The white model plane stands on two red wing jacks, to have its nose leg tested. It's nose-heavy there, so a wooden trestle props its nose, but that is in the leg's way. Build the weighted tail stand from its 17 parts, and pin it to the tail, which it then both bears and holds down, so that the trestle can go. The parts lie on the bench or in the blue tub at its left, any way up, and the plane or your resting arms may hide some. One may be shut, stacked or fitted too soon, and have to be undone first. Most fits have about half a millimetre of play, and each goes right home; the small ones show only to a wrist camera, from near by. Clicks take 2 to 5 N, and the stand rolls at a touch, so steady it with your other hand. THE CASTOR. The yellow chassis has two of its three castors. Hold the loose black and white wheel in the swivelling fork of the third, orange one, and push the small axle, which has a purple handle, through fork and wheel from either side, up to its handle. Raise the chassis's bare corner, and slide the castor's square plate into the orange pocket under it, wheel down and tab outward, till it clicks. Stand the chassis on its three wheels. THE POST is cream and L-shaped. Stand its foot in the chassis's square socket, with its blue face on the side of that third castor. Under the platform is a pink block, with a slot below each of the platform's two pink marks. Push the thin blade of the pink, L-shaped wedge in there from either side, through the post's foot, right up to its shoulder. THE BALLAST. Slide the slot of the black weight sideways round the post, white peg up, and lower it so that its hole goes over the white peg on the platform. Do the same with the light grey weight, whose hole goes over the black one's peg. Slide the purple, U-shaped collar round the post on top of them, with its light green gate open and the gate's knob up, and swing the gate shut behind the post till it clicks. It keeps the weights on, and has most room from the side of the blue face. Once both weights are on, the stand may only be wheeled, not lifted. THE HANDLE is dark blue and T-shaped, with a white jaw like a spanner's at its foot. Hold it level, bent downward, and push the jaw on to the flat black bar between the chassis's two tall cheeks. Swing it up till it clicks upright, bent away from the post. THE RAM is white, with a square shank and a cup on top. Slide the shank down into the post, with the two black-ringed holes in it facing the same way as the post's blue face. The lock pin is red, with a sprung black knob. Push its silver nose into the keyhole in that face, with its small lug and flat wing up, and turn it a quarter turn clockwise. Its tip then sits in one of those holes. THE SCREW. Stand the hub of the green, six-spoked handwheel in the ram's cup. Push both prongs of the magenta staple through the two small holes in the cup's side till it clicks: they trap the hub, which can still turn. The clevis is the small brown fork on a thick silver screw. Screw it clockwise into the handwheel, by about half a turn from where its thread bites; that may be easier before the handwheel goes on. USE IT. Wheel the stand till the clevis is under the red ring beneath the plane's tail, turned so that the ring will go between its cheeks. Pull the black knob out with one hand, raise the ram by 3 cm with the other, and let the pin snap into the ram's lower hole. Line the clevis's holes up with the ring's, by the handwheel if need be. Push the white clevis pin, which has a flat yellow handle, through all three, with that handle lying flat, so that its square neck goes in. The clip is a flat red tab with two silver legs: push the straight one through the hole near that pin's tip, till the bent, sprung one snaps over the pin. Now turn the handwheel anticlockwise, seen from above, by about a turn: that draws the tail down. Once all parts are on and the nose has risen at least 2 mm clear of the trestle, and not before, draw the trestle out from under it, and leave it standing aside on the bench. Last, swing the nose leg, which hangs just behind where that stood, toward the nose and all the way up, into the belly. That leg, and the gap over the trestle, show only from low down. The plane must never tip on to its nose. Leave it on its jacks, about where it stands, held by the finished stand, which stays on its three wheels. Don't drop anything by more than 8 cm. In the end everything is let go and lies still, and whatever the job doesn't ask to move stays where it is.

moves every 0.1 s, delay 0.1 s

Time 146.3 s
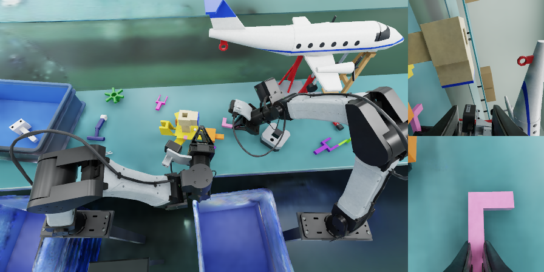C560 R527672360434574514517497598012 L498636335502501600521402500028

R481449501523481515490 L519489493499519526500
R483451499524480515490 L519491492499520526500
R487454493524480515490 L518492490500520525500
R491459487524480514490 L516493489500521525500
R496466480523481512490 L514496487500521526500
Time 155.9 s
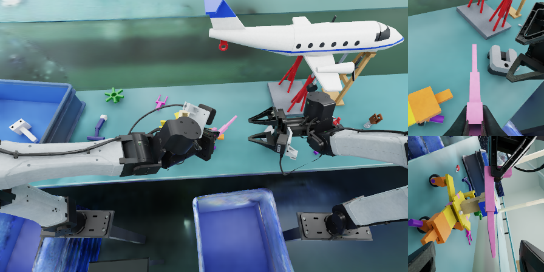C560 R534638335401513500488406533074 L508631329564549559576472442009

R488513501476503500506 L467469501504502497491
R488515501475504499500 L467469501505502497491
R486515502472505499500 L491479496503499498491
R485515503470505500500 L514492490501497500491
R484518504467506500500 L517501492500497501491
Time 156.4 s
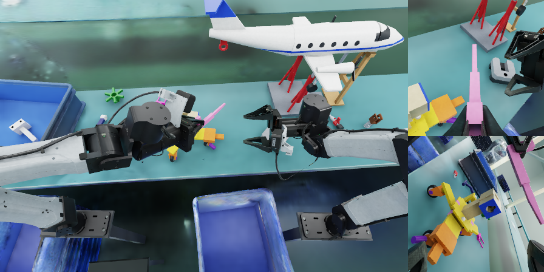C560 R529639335401510501492416554083 L499620329566545560574472439009

R484521505465506499500 L511498497500496499491
R484522507465507499500 L501492504501495497491
R484522509466507499500 L500490504501496497491
R483524511467507499500 L500491503501496497491
R483524514468507499500 L501491503501497497491
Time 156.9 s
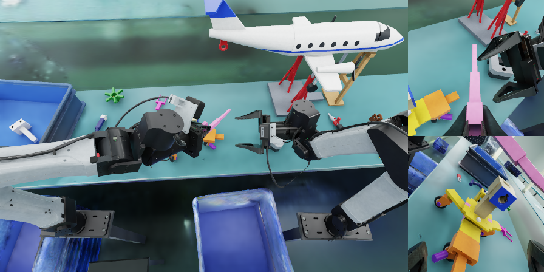C560 R524645336401510503496442581083 L502622327565547560575473440009

R482524517469507499500 L501492502501497497491
R481522520472508499500 L501495501
R482522519474508499500 L501497501
R484521517477507500500 L501498501
R486518516481506500500
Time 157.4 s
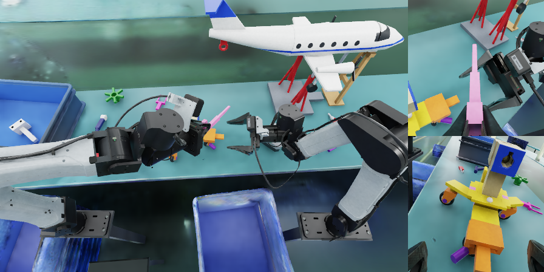C560 R519655340401515506503476597083 L502620328564545562577472442010

R487516513485505500500
R488512510489503500500
R489511509492502500500
R490510508494502500500
R490510507494502500500
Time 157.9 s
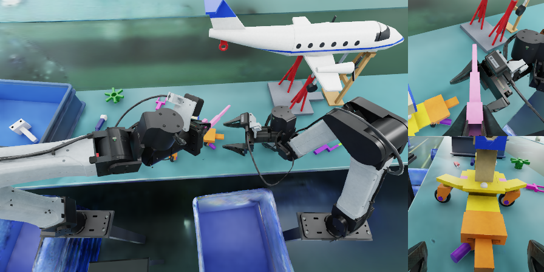C560 R516660342402517508507494600083 L503620328564545563576472442010

R490510507495502500500
R490510507495501500500
R492507506
R493505505
R493503505
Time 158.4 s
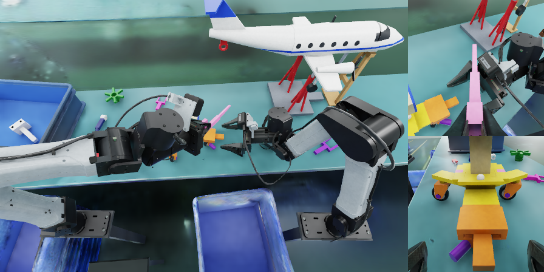C560 R515663343402518509509501600083 L503620328564545563576472442010

R493503505
R494503504
R494504504
R495503503
R497501502
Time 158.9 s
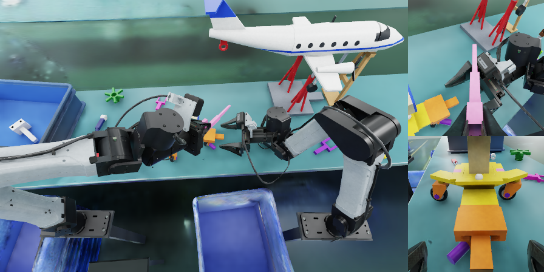C560 R514664344402518508509501600083 L503620328564545563576472442010

hold
hold
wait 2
R492500502500501500500
R485501505500502499500
R487501504
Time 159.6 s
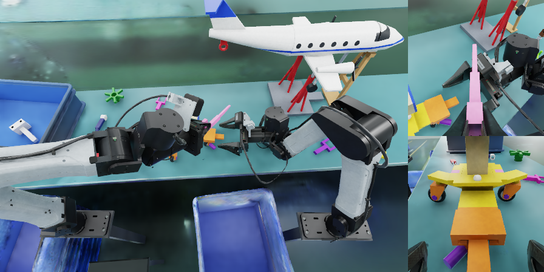C560 R512664345402518509509500600083 L503620328564545563576472442010

R489503504
R490505503
R490506502
R491505501
R492504502
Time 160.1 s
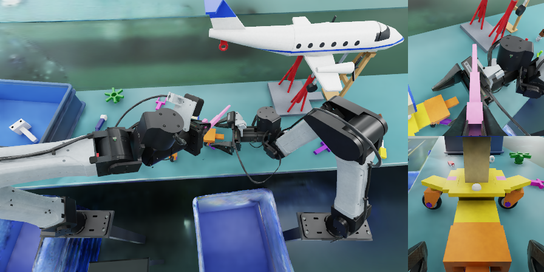C560 R506664345402518510510499600083 L503620328564545563576472442010

R492504502
R493504501
R494505501
R495504500499500499500
R497503501
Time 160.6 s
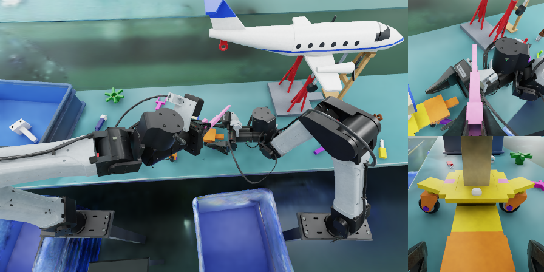C560 R503665346402518510510499599083 L503620328564545563576472442010

R499503500
R501503500
R501503500
R501503500
R501503500499500499477
R501502500499500500477
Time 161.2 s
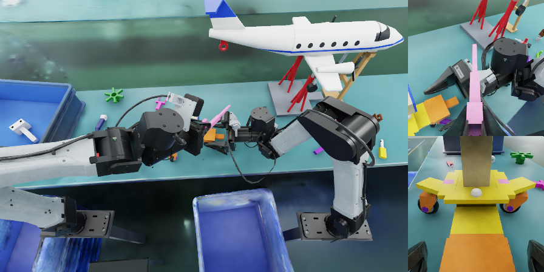C560 R502665346402518510510499600077 L503620328564545563576472442010

R500502500499500500489
hold
hold
hold
R500499500500500500477
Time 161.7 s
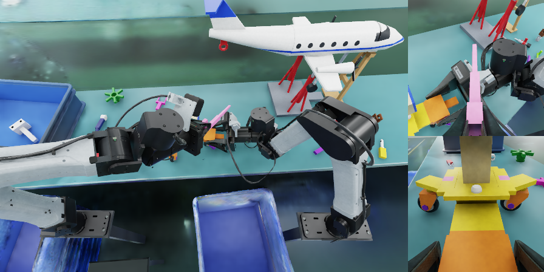C560 R502666346402518510510500600061 L503620328564545563576472442010

R500499500500500500477
R500499500500500500489
R500499500500500500489
R500499500500500500489
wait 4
R508498508501506501490 L493501491501492500491
R516497515501512501490 L487501483503484500491
R520498515501514501490 L481505473505479500491
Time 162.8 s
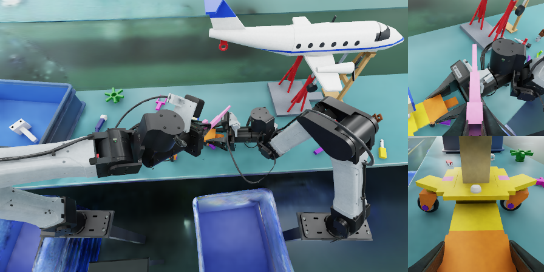C560 R503666346402518511512500599050 L503620326563544564577473442010

R521499513500513500490 L474508472506476498491
R522500512500512499490 L469512472507475498491
R518500508500509499490 L470510484506478498491
R514499505500507499490 L470517492505483498491
R511500503500505499490 L470529496504487500491
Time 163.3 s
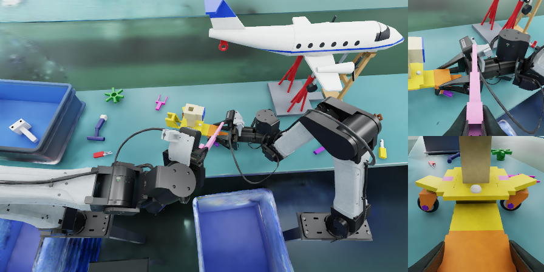C560 R506666350404518522522501597050 L500622311551540576586475455010

R510499502501504500490 L470538492503490502491
R510499501501503500490 L471536493502492502491
R510500501501503499490 L470536496502493502491
R507499501 L470536499502494502491
R504499501 L468536501503494502491
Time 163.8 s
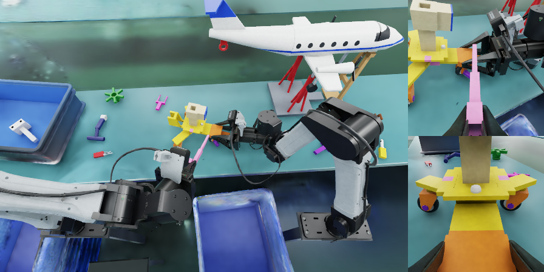C560 R508666350405518524525501597050 L492638308544541580590480461010

R502499500 L468535503504493503491
L469532504505493503491
L478529511508492505491
L485528516510491507491
L487528519510492510491
